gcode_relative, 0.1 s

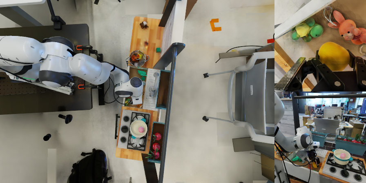R 650 -218 -50, -3 -33 -94, 61 74 -28, 55. Camera 660 -190 1092, 0 4 -100, 100 -2 0

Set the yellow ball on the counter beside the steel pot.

G91 G1 X0.9 Y4.9 Z11.1 A0.0 B0.0 C0.0 S14.8
